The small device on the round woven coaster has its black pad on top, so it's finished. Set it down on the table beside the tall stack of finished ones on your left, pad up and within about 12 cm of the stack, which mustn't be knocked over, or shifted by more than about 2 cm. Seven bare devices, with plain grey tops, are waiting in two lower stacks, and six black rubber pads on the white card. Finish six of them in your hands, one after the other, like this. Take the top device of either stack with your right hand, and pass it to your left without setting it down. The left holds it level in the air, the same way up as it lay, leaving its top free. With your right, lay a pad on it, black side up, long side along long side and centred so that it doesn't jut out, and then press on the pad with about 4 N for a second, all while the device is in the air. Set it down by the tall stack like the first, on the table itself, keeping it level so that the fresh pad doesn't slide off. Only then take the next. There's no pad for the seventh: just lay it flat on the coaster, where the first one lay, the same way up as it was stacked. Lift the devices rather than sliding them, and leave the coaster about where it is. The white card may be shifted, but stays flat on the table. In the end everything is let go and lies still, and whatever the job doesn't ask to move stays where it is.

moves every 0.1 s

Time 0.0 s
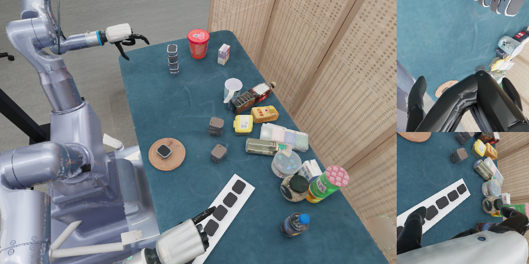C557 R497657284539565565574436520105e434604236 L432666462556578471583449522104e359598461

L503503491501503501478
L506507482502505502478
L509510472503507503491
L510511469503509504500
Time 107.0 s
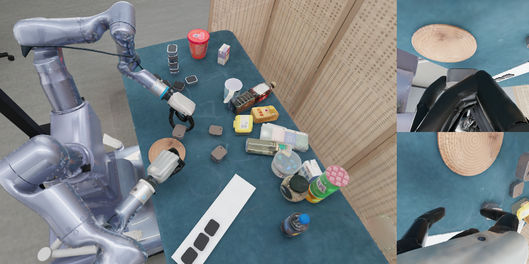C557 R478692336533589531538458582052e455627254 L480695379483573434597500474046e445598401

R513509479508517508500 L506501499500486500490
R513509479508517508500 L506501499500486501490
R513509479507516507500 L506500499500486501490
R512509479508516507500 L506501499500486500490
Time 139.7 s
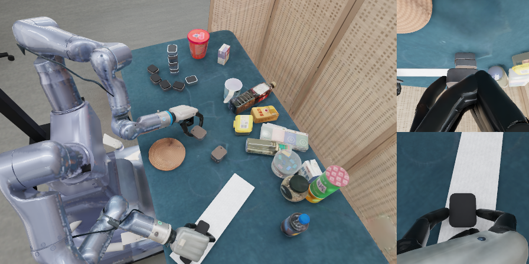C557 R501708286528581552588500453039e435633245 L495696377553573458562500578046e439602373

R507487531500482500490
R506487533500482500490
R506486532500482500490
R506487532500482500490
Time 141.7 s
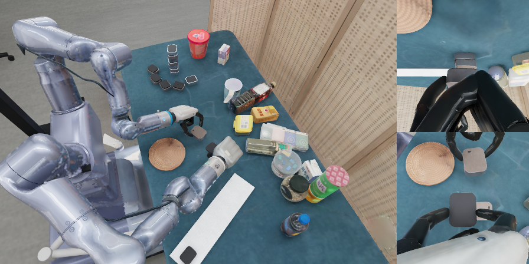C557 R514685351460582541571499570039e462617256 L495696377553573458562500578046e439602373

R499506533500487502490
R494507535502491503490
R487507533501495501490
R483505529
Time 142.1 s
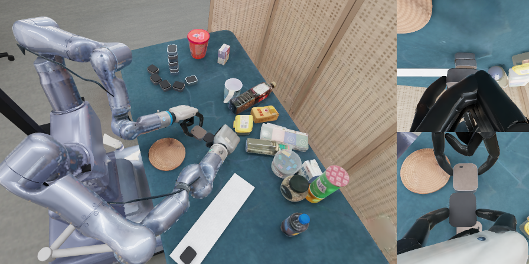C557 R511688364453580538564501577039e465626265 L495696377553573458562500578046e439602373

R488504516
R492501511
R489501511
R487501512
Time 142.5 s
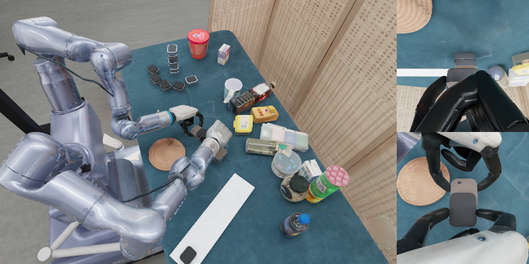C557 R506690369453580538564501577039e469620267 L495696377553573458562500578046e439602373

R495500507
R496499506
R495500506
R494501507
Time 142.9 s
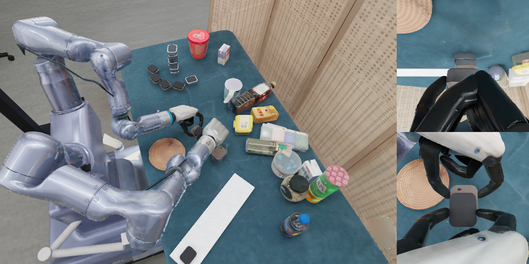C557 R503690371454581537563500578038e474612272 L495696377553573458562500578046e439602373

R495500506
R496500505
R497501504
R496503504
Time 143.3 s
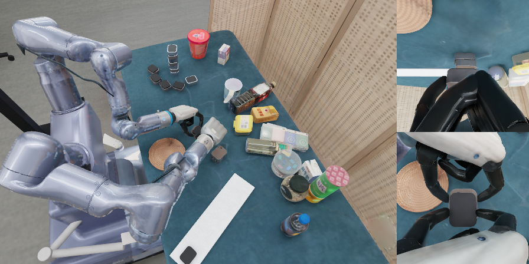C557 R501691372455581537563500577038e475610275 L495696377553573458562500578046e439602373

R495503504
R497501504
R499500503
R499500502
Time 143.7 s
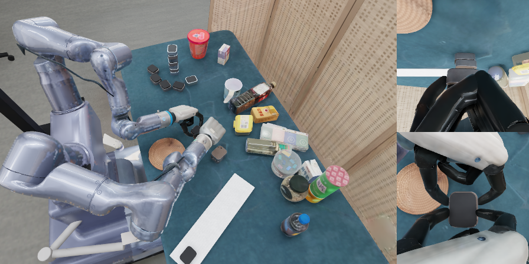C557 R500692373454581537563500577038e475610276 L495696377553573458562500578046e439602373

hold
hold
R500499502
R500498503
R500499502
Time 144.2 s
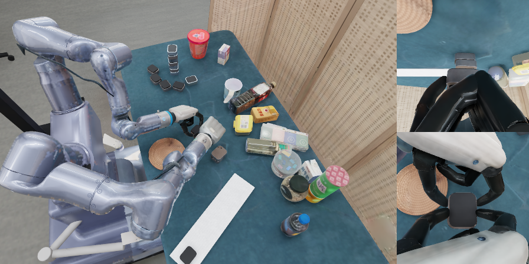C557 R500691374454581537563500578038e476610276 L495696377553573458562500578046e439602373

hold
hold
hold
R500500500500500500519
R500500500500500500519
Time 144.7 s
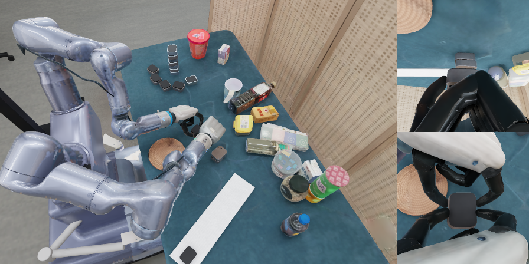C557 R500691374454581537563500578040e476610276 L495696377553573458562500578046e439602373

R500498500500500500510
R500496500500500500505
R499495500
R498494501
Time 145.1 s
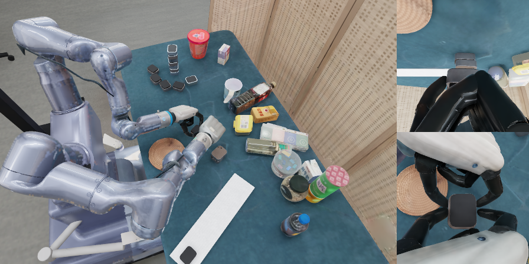C557 R500690374454581537563500577043e476609276 L495696377553573458562500578046e439602373

R497498501500500500466
R498502501500500500466
R498506500500500500485
R499506501
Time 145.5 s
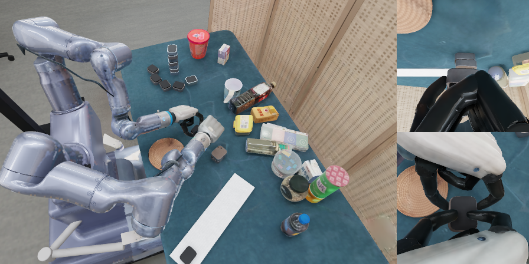C557 R499691375454581537563500578013e476609277 L495696377553573458562500578046e439602373

R500506500
R500505499
R500503499
hold
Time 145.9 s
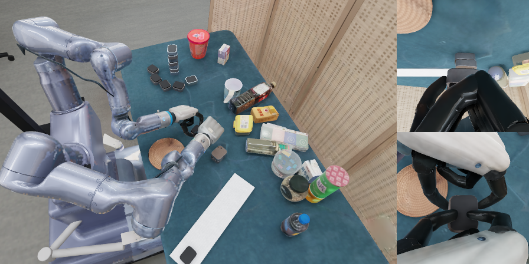C557 R499692374455581537563500578013e476610277 L495696377553573458562500578046e439602373

hold
hold
hold
hold
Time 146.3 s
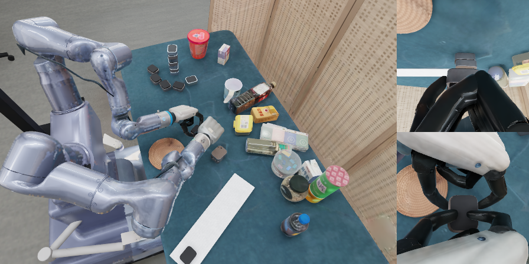C557 R499692374455581537563500578013e476610277 L495696377553573458562500578046e439602373

hold
hold
hold
hold
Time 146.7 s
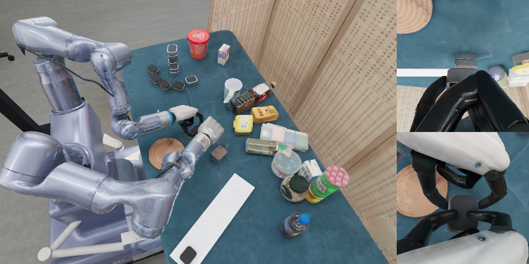C557 R499692374454581537563500578013e476610277 L495696377553573458562500578046e439602373

hold
hold
hold
hold
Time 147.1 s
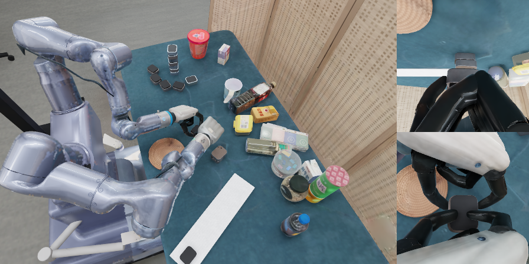C557 R499692374454581537563500578013e476610277 L495696377553573458562500578046e439602373

hold
hold
hold
hold
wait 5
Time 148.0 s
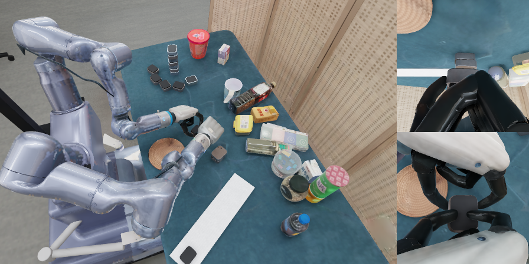C557 R499692374454581537563500578013e476610277 L495696377553573458562500578046e439602373

hold
hold
hold
hold
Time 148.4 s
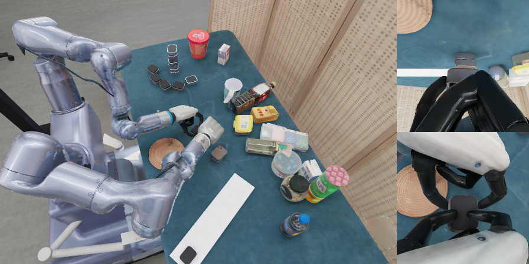C557 R499692374454581537563500578013e476610277 L495696377553573458562500578046e439602373

hold
hold
hold
hold
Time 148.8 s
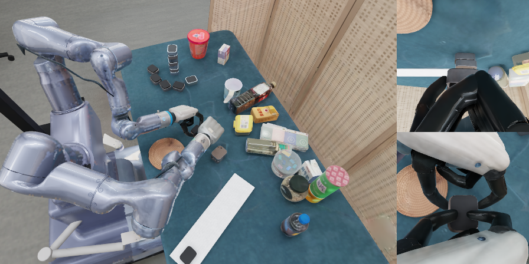C557 R499692374454581537563500578013e476610277 L495696377553573458562500578046e439602373

hold
hold
hold
hold
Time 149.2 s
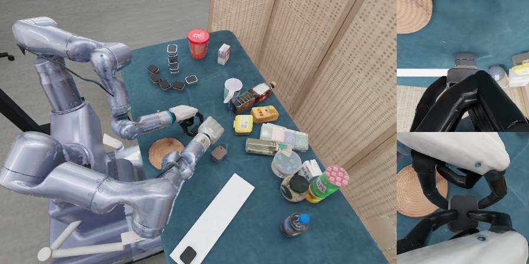C557 R499692374454581537563500578013e476610277 L495696377553573458562500578046e439602373

hold
hold
hold
hold
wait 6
